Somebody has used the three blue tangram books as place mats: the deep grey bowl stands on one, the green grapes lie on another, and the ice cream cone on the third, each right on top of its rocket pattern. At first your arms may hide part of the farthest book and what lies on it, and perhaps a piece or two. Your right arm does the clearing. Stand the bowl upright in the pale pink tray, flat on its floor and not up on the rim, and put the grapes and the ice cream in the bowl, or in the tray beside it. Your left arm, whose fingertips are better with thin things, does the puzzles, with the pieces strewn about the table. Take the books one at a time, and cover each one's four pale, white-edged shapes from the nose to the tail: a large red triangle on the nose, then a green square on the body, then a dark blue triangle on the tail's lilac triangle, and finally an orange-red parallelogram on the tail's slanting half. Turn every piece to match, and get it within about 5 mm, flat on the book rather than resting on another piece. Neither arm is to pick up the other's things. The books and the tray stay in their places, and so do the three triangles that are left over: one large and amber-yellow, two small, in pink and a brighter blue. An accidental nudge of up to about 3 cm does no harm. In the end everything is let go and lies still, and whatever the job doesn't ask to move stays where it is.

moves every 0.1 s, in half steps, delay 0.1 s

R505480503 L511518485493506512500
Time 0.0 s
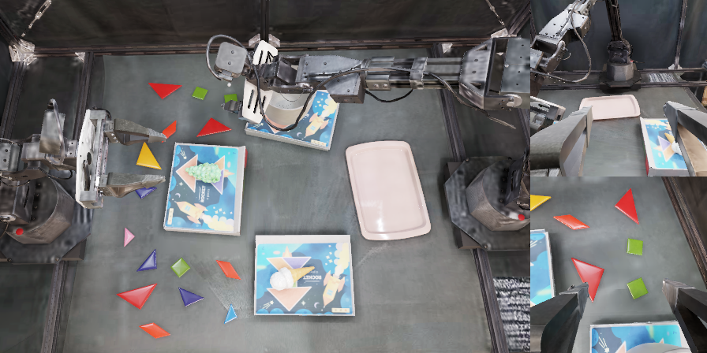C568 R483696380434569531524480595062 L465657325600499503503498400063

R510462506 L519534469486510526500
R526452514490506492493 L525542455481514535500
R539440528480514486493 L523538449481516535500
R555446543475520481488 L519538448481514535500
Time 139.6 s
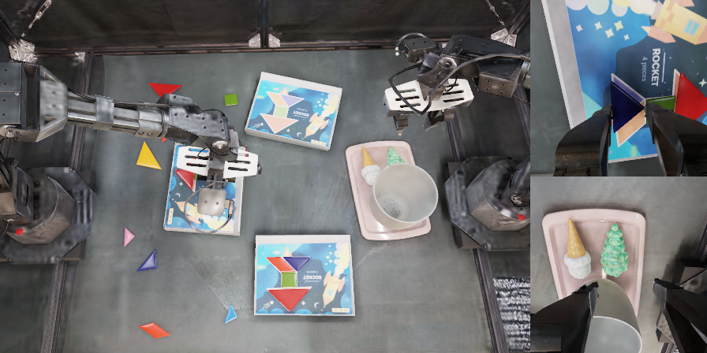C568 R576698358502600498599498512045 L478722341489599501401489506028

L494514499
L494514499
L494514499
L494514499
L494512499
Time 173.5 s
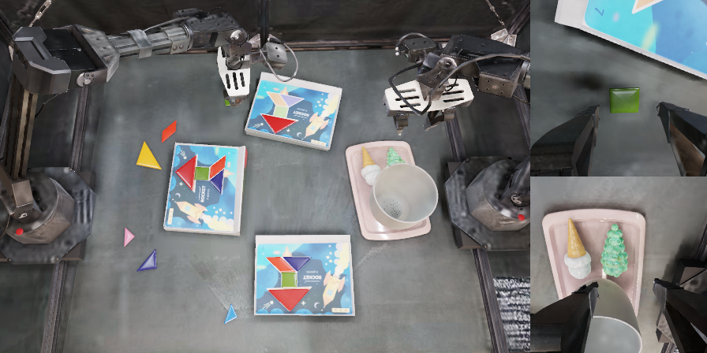C568 R576698358502600498599498512045 L485726395500600499518499402051

L492508502
L494506499
L498504499
hold
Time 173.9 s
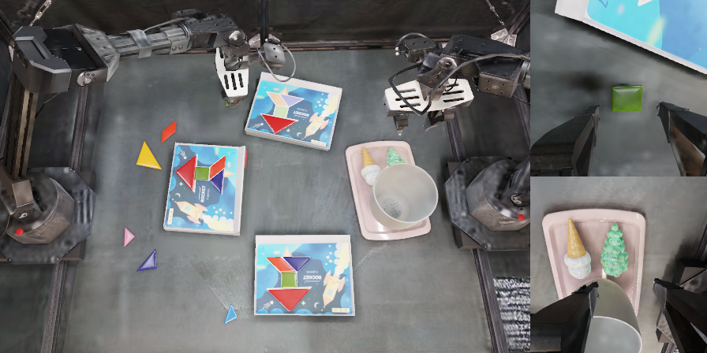C568 R576698358502600498599498512045 L484727395499600499519499402051

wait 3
L500506500500504498500
L498514500500508498500
L496518501500508500500
L496516501
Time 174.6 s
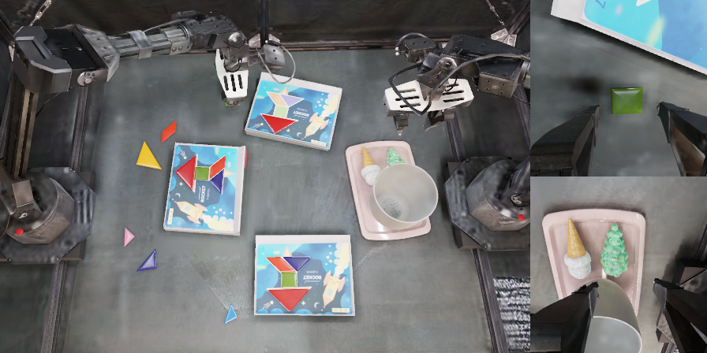C568 R576698358502600498599498512045 L484728395499600499516499401051

L496514501
L496514501
L498512499
L496510501
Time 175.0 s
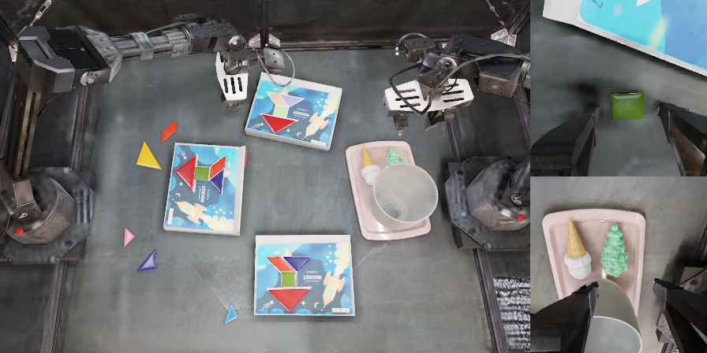C568 R576698358502600498599498512045 L484731395499600499516499401051

L498504500
L498504500
L498504500500502500492
L498504500500502500492
L496504501500502500484
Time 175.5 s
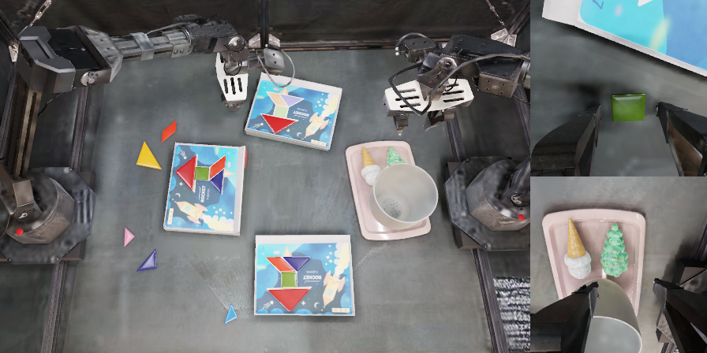C568 R576698358502600498599498512045 L484731395500600499516499401045

L496504499500500500484
L498504499500500500484
L498504499500500502484
L496502501500500502484
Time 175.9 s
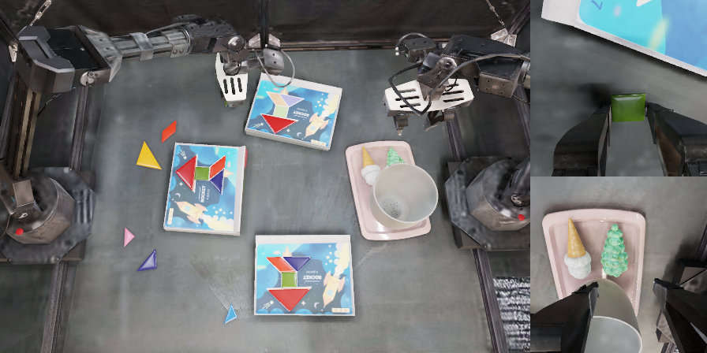C568 R576698358502600498599498512045 L484731395500600499516499401029

L496502501500500502484
L496502501500500502492
L496502501500500502492
L499498502500500502492
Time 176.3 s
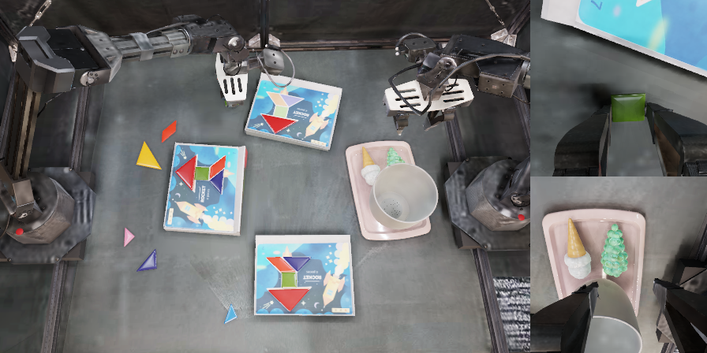C568 R576698358502600498599498512045 L484731395500600499515499401028

L500492502
L499472502
L503450503
L509436504501484496490
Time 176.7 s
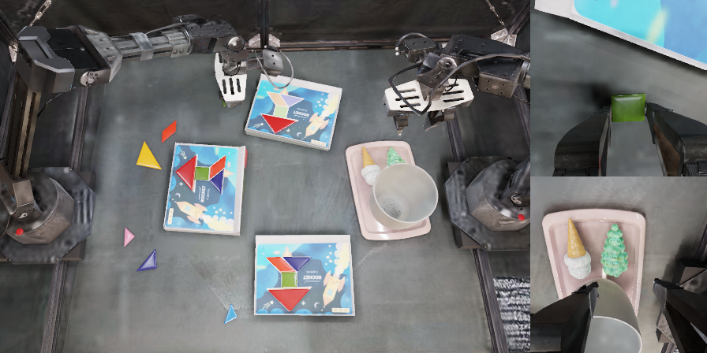C568 R576698358502600498599498512045 L482730394497600498515498401028

L514428509504468493490
L520422508506460492490
L526422504504458493490
L539428499504458493490
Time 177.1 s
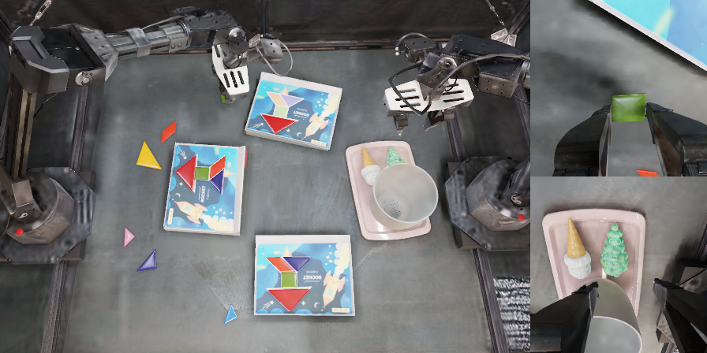C568 R576698358502600498599498512045 L482724394496600497533499406028

L550432495504458493490
L560446486505460495490
L563464479505462495490
L562478475503462497490
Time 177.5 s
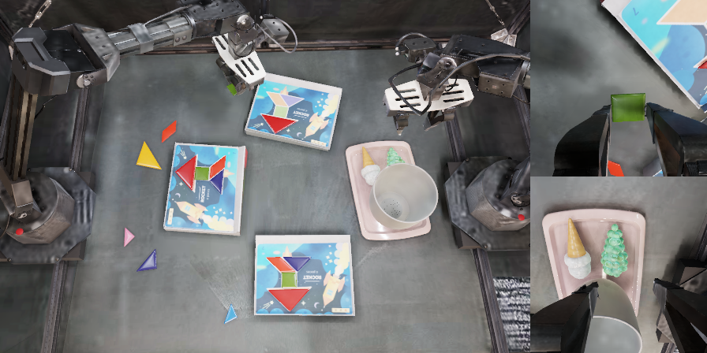C568 R576698358502600498599498512045 L489716393498600498561500421028

L562480477503462495490
L561482480503460495490
L561482480503460495490
L561482480501460498490
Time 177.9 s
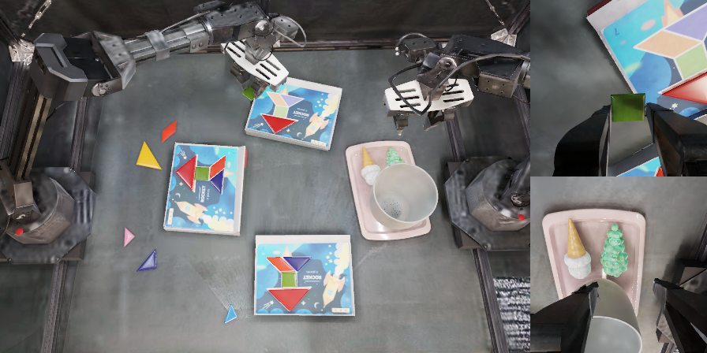C568 R576698358502600498599498512045 L497716390498600498578501437028

L563480479501462498490
L562484477503462495490
L559486478503462495490
L543486484503476495490
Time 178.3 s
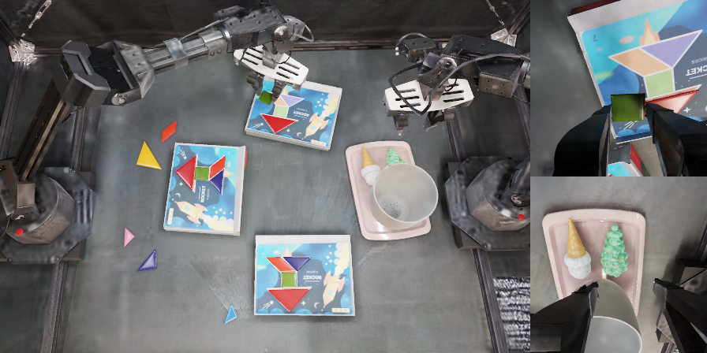C568 R576698358502600498599498512045 L505716387497600498591502459028

L534492488503476497490
L531498491503472497490
L527498492503476495490
L523498493503490495490
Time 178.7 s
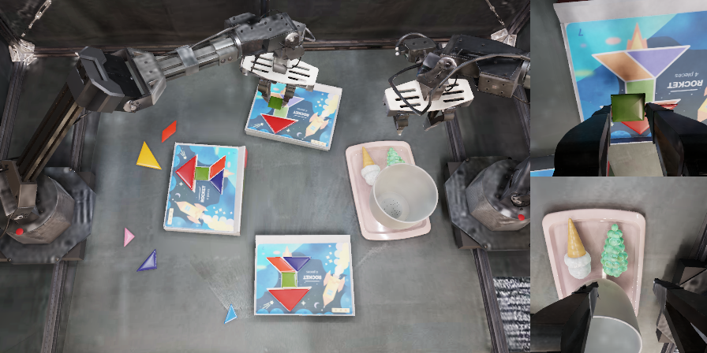C568 R576698358502600498599498512045 L510719385497600498597503478028

L519496495503498495490
L518498496
L518498496
L518498496503500495490
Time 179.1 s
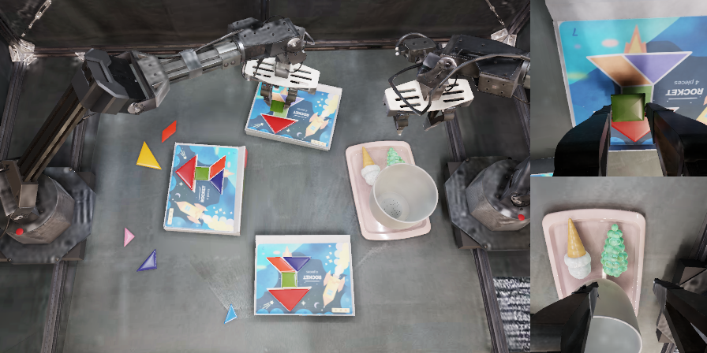C568 R576698358502600498599498512045 L511722385497600498598503479028

L517498494
L515494494
L513488495
L511486495
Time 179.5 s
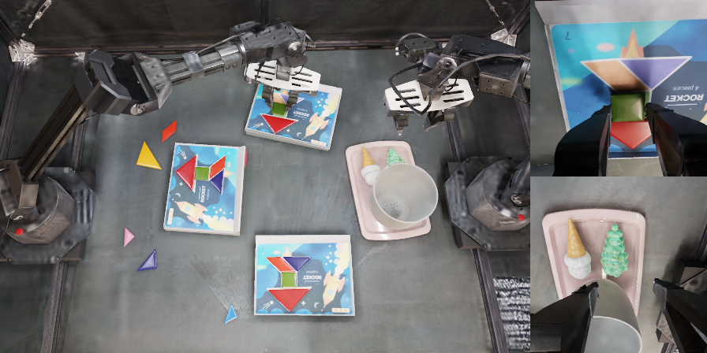C568 R576698358502600498599498512045 L511724385497600498598502479028

L511484493
L511484493
L511484493
L509484496
L508484500
L507484503
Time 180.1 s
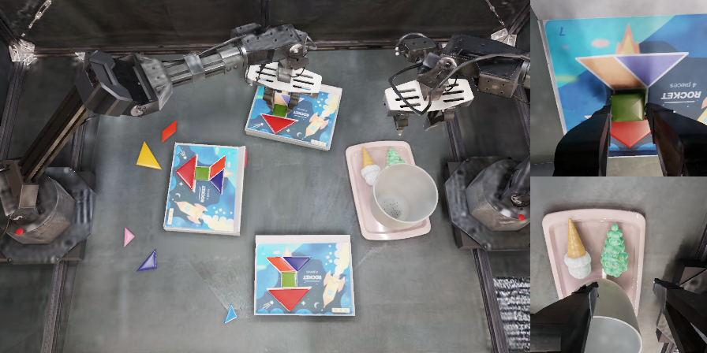C568 R576698358502600498599498512045 L512723384498600498598502479028

L505486503
L502490501
L500492502
L502492501
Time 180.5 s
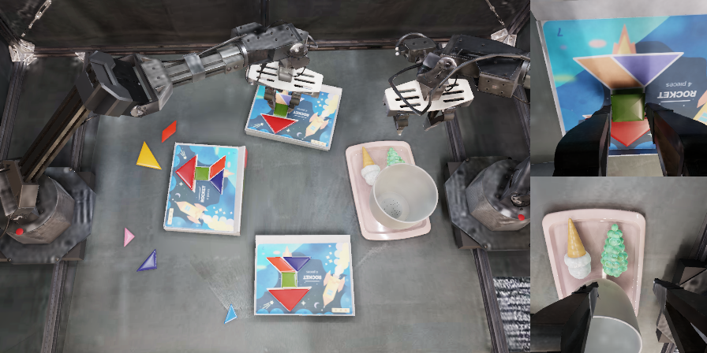C568 R576698358502600498599498512045 L513723384498600499598501479028

L500494502
hold
hold
hold
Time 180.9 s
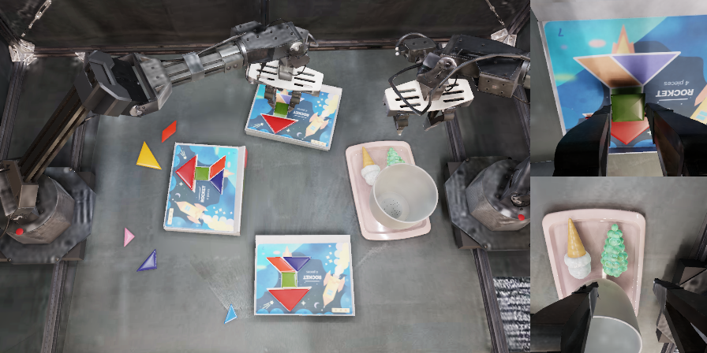C568 R576698358502600498599498512045 L513722384499600499598501479028

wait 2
L500504500
L498508500
L498512500
L496514501
L496516501
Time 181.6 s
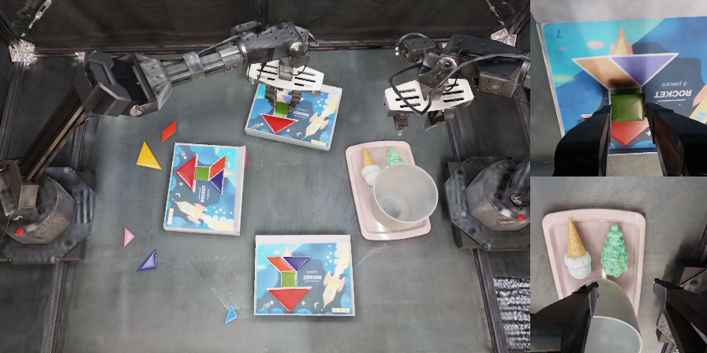C568 R576698358502600498599498512045 L513722385499600499598500479028

L496516501
L494514501
L494514499
L494514499
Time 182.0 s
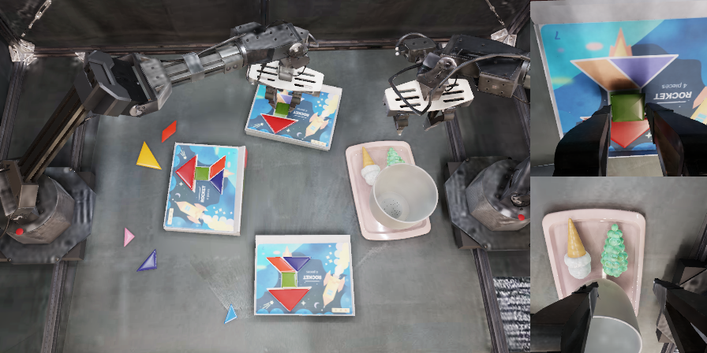C568 R576698358502600498599498512045 L513723385500600500598500479028

L494512501
L494512499
L494510501
L496508501
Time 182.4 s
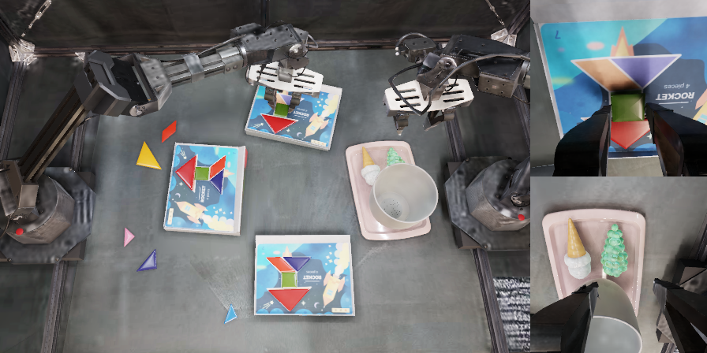C568 R576698358502600498599498512045 L513723384499600499598500479028

L498506500
L498506500
L500506500
L498506500
L498506500
L498506500
L500506500
L500506500
hold
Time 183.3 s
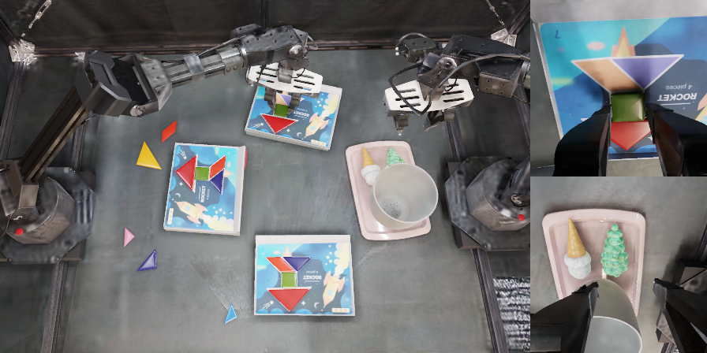C568 R576698358502600498599498512045 L513724384499600499598501479028

hold
hold
hold
L500498502500500500514
L500498500500500500508
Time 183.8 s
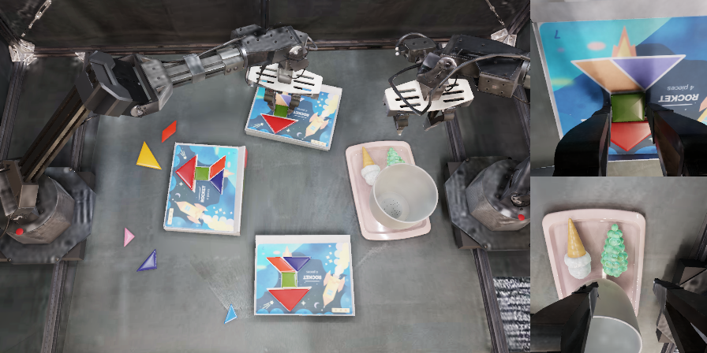C568 R576698358502600498599498512045 L513724384499600499598501479030

hold
L502496501
hold
hold
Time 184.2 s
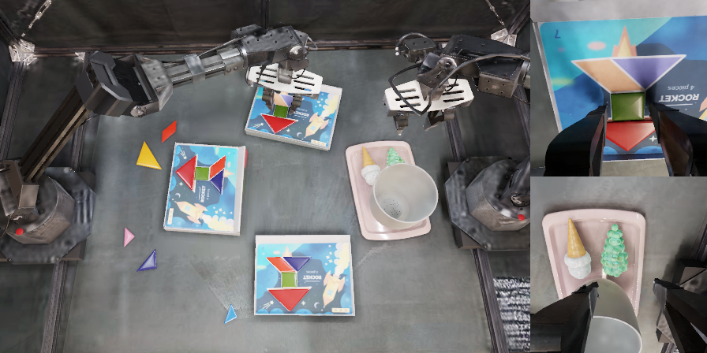C568 R576698358502600498599498512045 L513724384499600499598501479036

L502494501
L502490501
L500472498
L495454495
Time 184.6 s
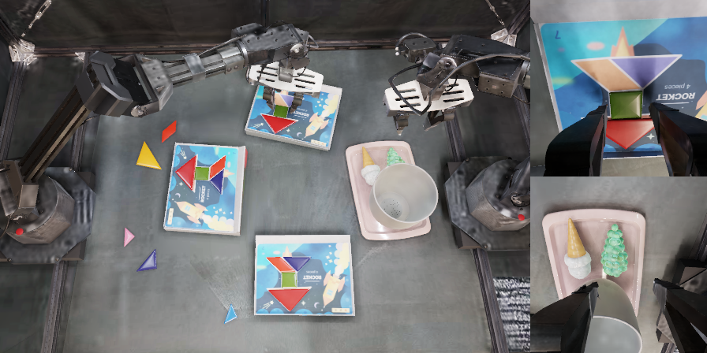C568 R576698358502600498599498512045 L513723384498600499598501479036

L479450472500504498500
L467444454501506496500
L463448445503508495500
L459468431501512498506
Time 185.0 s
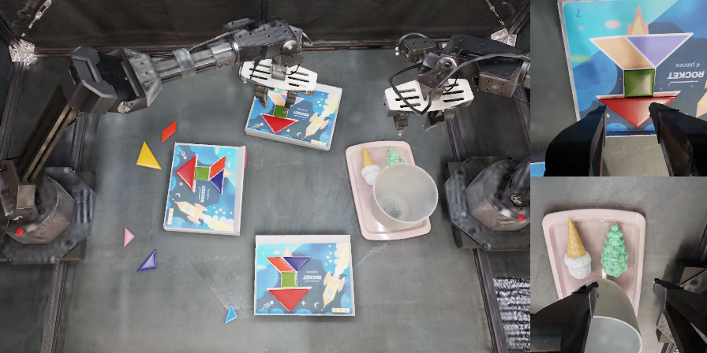C568 R576698358502600498599498512045 L508718381498600499598502478036

L455484422501512498506
L451490421500512498500
L465492445500508498500
L463492445500508498500
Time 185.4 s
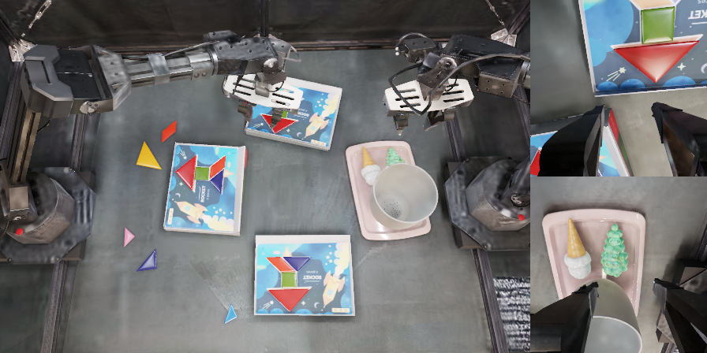C568 R576698358502600498599498512045 L501715370498600499596501473041

L457496438500510500500
L448496428502510500500
L464496441500508500500
L464496441500508498507
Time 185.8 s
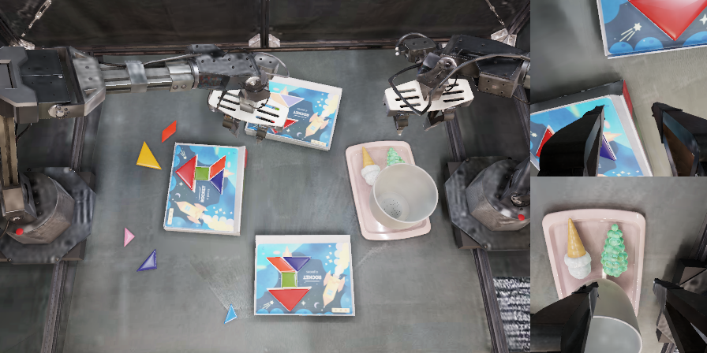C568 R576698358502600498599498512045 L493715360499600500594501467041

L453500439500508500507
L446500428500510500500
L462502443500508500500
L460502444500508500500
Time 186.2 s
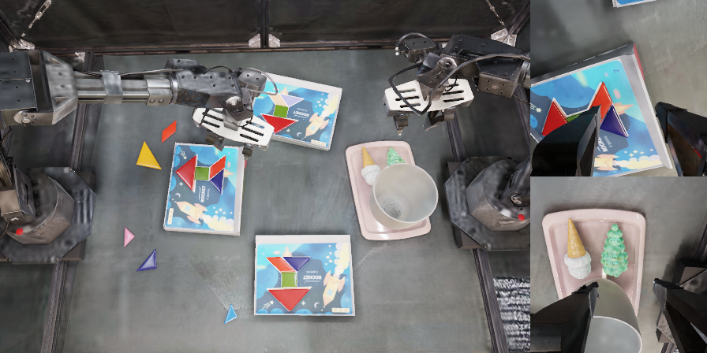C568 R576698358502600498599498512045 L487714352499600500593501463048

L451504440500506500500
L444504427500510502500
L458506444499508502500
L456506444499508502500
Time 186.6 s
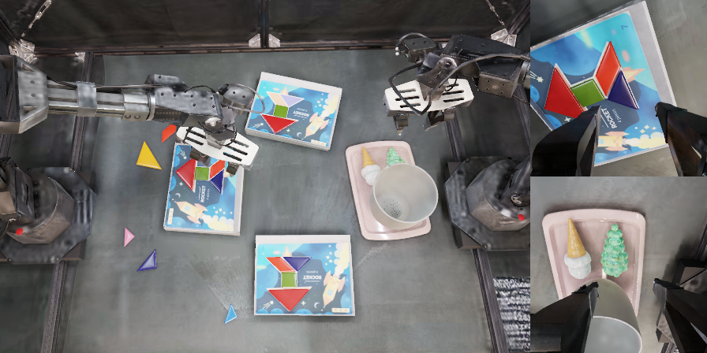C568 R576698358502600498599498512045 L479714341500600500591500459048

L449508440499506502500
L442506429499508502500
L456508444499508502500
L456508444500508502500
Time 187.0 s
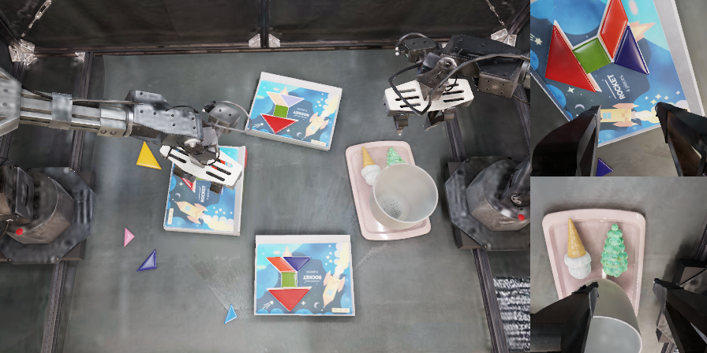C568 R576698358502600498599498512045 L472713332500600500589500455048

L447510440500508502500
L441510430499510502500
L455510447499508504500
L453510447499506504500
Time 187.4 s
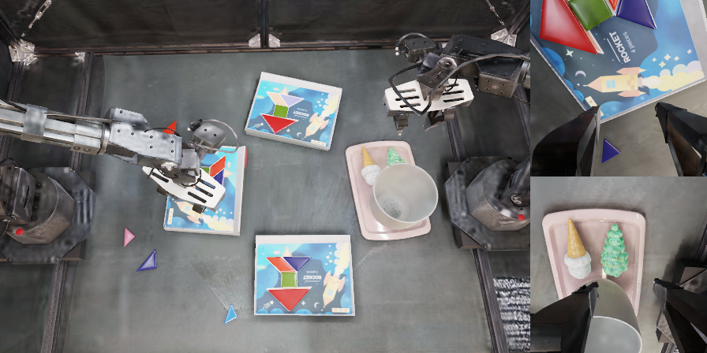C568 R576698358502600498599498512045 L466713324501600500588499452048

L445512441499508504500
L437512431501510504500
L451514448501508504500
L451514450501508504500
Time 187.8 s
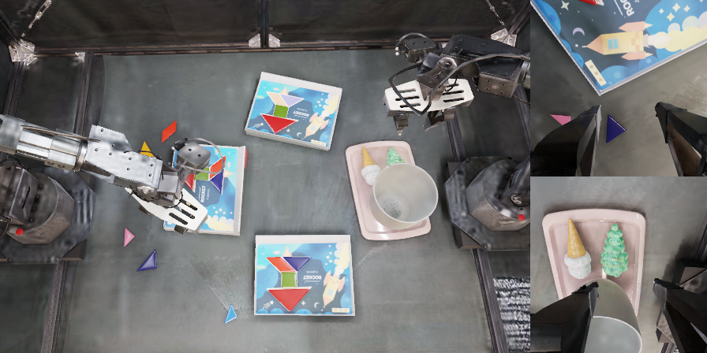C568 R576698358502600498599498512045 L458713313501600500585499447048

L447514447499508504500
L438514434499510504500
L452514452501508506500
L459534464501508506500
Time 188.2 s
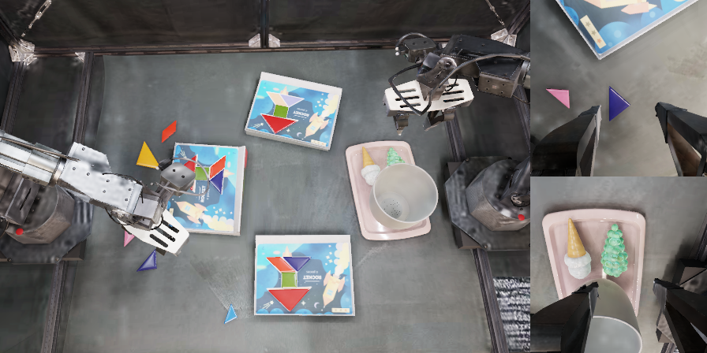C568 R576698358502600498599498512045 L451713304502600499583498444048

L463548474501506506500
L464554476501508506500
L466550477502508508500
L470544484504506507500
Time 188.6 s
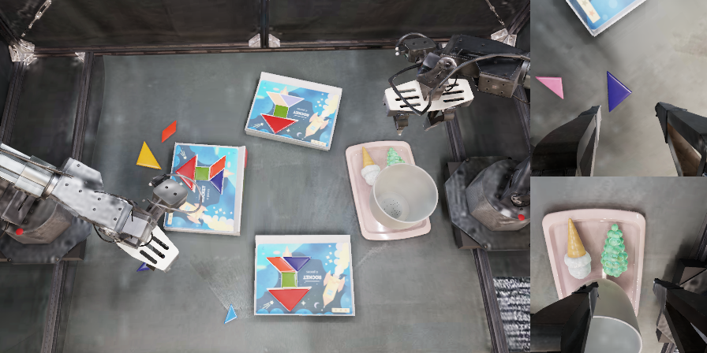C568 R576698358502600498599498512045 L448718300502600499581498441048

L473540492504502507500
L479538499504502507500
L482536502502502508500
L480536503502500508500
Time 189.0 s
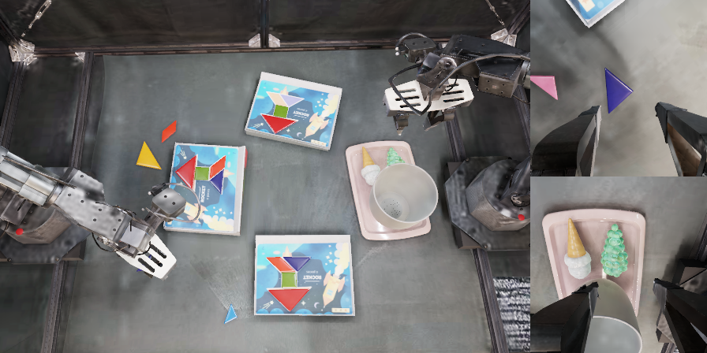C568 R576698358502600498599498512045 L447722298502600499580498440048

L481534505502500508500
L481534505504500507500
L481530505504500507500
L481524505502500508500
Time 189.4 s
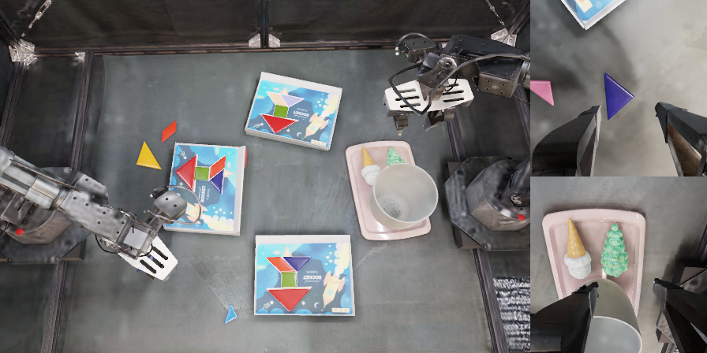C568 R576698358502600498599498512045 L447725298502600499580498440048

L481518505502500508500
L481518505502500508500
L481518505504502507500
L481518505504502507500
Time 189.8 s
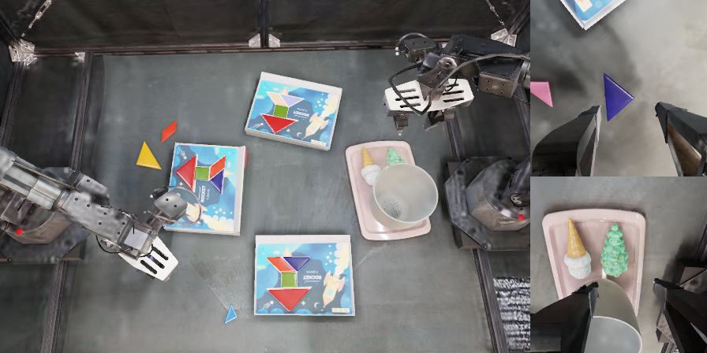C568 R576698358502600498599498512045 L446726298502600499580498441048

L486512503
L490506500
L496504499
L496502499
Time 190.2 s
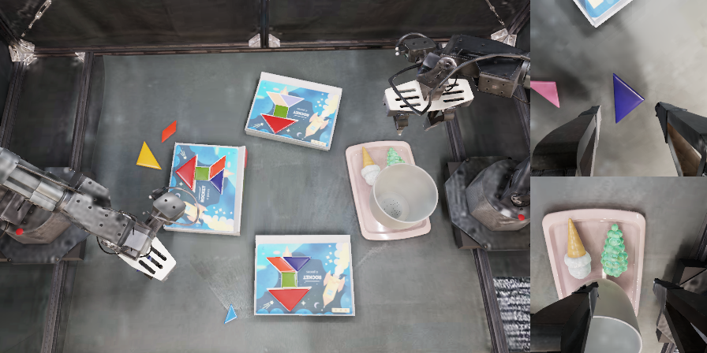C568 R576698358502600498599498512045 L444727298499600500580501440048

hold
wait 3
L502506500
L506514499
L504516499
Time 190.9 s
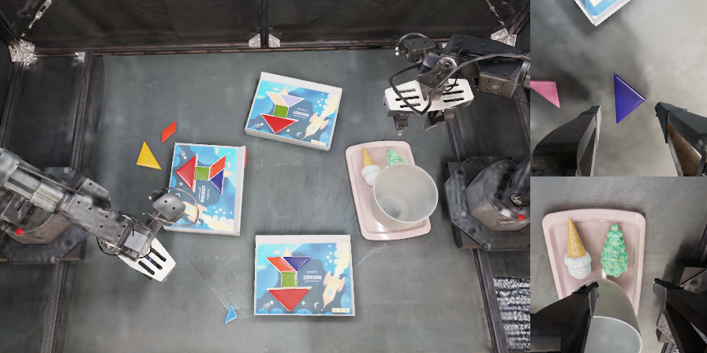C568 R576698358502600498599498512045 L444729298499600501580501440048

L502516501
L500512502
L500510500
L500508502
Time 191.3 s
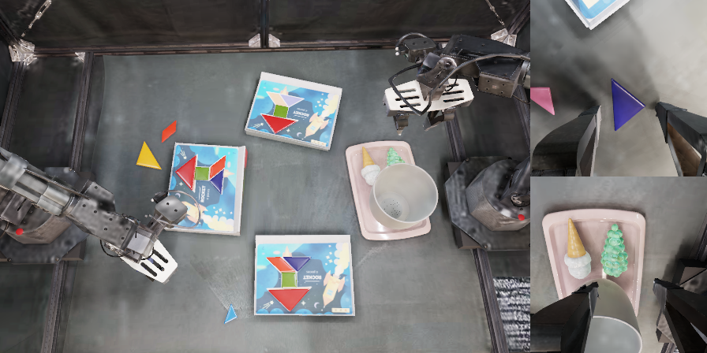C568 R576698358502600498599498512045 L445731298499600501580501440048

L500504502
L500504502
L500504502
L500504502500502500492
L500504502500502500492
L499504502500500502484
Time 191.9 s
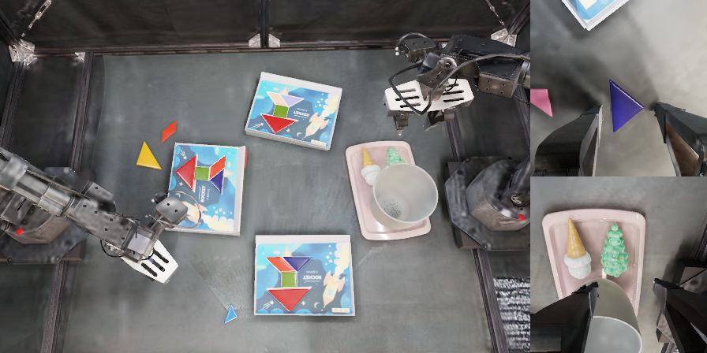C568 R576698358502600498599498512045 L445731298500600500580500440043

L497504503500500502484
L497502503500500502484
L495502503500500502484
L495504503501500504484
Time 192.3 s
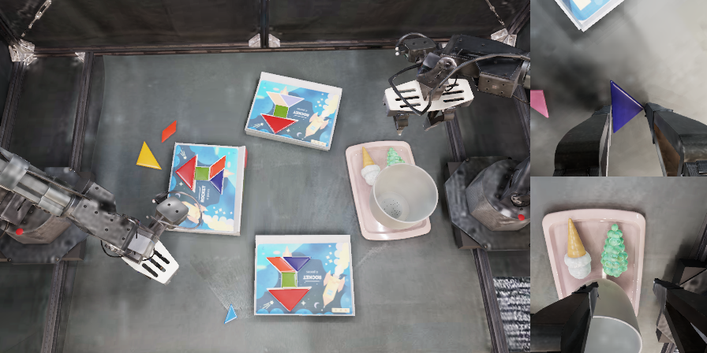C568 R576698358502600498599498512045 L446731297501600500580499440028

L495504503501500504492
L495502503500502502492
L495498503500502502492
L497492503
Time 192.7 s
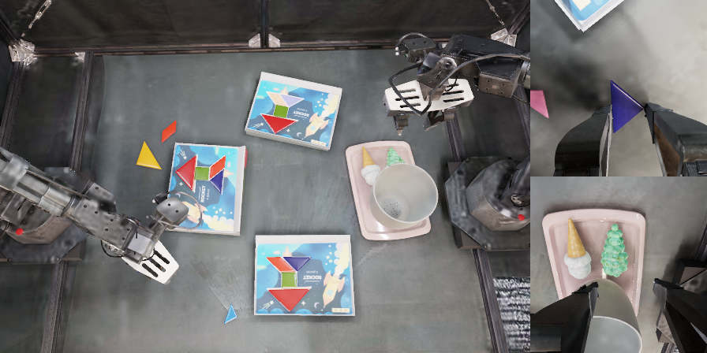C568 R576698358502600498599498512045 L446731297501600500579499439028

L497474503
L499454502
L517420510499510496490
L533398519497522495490
